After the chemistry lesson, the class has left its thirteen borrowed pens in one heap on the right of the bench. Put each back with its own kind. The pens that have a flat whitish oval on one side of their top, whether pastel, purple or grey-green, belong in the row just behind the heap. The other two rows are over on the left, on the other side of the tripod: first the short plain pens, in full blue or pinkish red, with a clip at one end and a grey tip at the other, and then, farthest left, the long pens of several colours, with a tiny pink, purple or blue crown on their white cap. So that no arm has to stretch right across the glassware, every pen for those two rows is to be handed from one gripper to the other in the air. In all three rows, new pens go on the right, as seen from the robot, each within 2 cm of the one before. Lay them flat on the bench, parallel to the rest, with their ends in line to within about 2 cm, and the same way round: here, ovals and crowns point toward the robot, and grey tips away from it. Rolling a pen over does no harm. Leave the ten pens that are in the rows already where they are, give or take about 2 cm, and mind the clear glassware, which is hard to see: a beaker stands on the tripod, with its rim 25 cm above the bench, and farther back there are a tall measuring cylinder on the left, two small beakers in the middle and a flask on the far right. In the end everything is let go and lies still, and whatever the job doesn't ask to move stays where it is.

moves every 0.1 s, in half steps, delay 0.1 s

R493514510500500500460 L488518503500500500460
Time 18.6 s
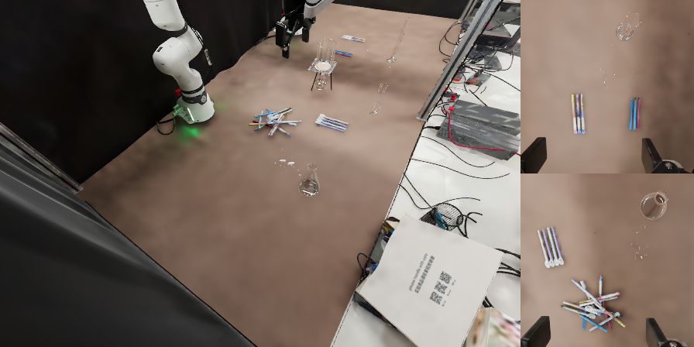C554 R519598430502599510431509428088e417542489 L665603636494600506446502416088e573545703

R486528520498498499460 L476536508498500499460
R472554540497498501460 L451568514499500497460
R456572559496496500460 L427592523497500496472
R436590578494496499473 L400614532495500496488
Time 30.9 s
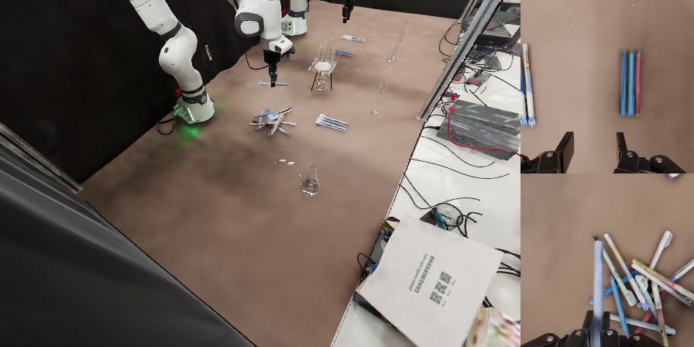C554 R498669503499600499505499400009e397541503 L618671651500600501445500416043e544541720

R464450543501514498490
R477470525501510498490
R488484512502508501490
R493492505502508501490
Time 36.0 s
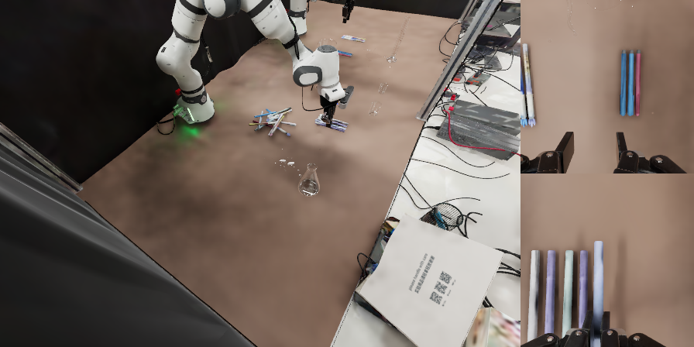C554 R566706460514599491449500414010e464570483 L618671651500600501445501416043e544541720

R493496501
R493496501
R493496501
R493496501
R493496501
R493496501
R493496501
R493496501
R493498501
R495498502
R495500502
hold
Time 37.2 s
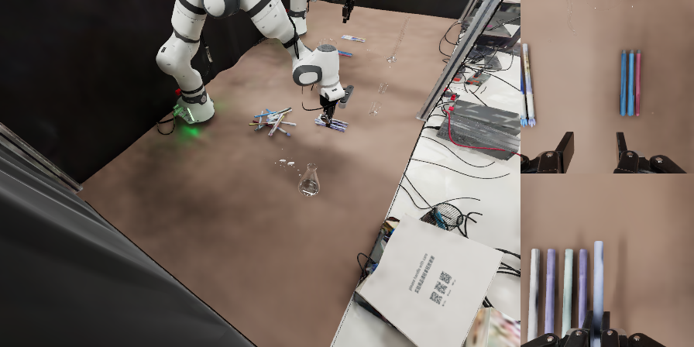C554 R565705460514599491449499414010e463570483 L618671651500600501445501416043e544541720

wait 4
R501504503
R500510504
R502516505
R505520504
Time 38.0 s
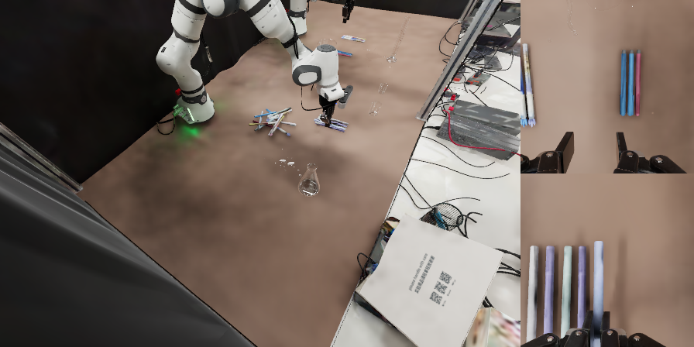C554 R564706460513599491449499414010e463569483 L618671651500600501445501416043e544541720

R507520503
R510522503
R513522502
R513522502
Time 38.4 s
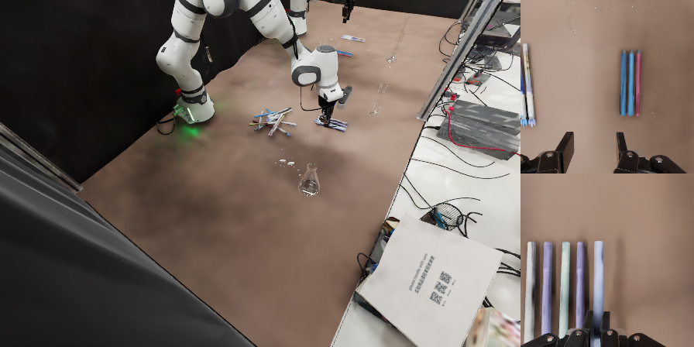C554 R564707461513599491449499414010e463569483 L618671651500600501445501416043e544541720

R515522501
R515524501
R515522501
R515522501
R517520501500498496514
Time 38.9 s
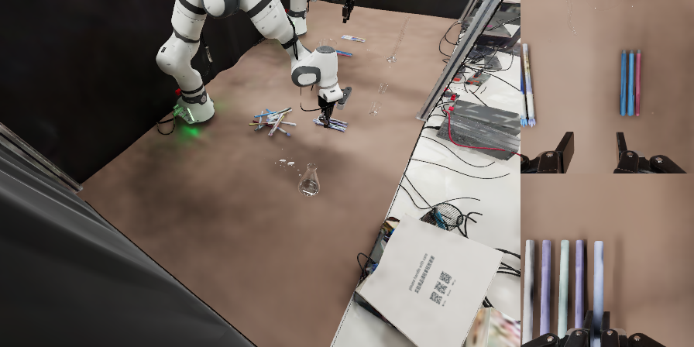C554 R563707461512599491449499414010e464570483 L618671651500600501445501416043e544541720

R518518500500498496508
R515518501500498496508
R513512500
R512506499
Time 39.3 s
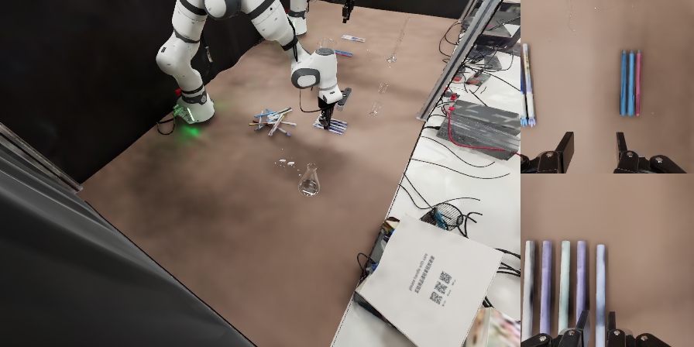C554 R564710461514599492449500414017e464571483 L618671651500600501445501416043e544541720

R510500498
R508496497
R505496498
hold
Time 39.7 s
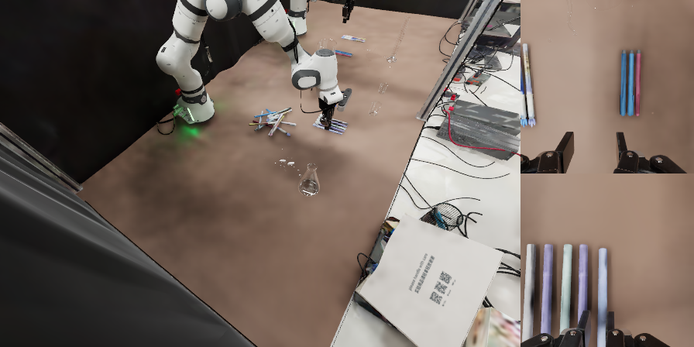C554 R566709461515598492450500414017e465572483 L618671651500600501445501416043e544541720

hold
R496502498
R496502498
R496484498
R498466499
R493432501
R487402505499498502500
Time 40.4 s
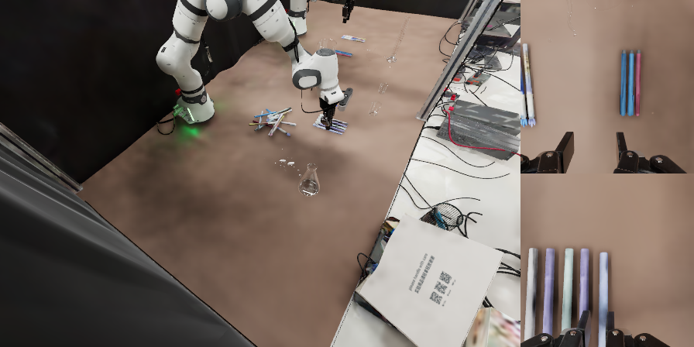C554 R567708460515598491450500414017e464570483 L618671651500600501445501416043e544541720

R450390529498478508500
R412390555498458513500
R370424582499440515500
R337456595499430517500
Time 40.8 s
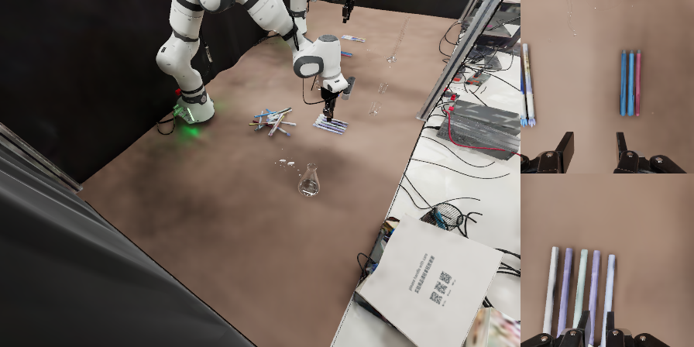C554 R563695465513599492464497407017e458563485 L618671651500600501445501416043e544541720

R320482598499424517500
R314492597499422515500
R319494595500420513500
R324492591501420512500
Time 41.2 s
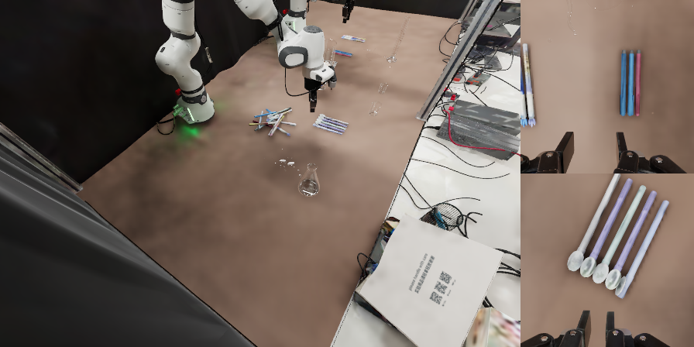C554 R541695481506600496503496400017e447554489 L618671651500600501445501416043e544541720

R326492590502422510500
R329494589505422509500
R355516572505436504500
R379536553504450502500
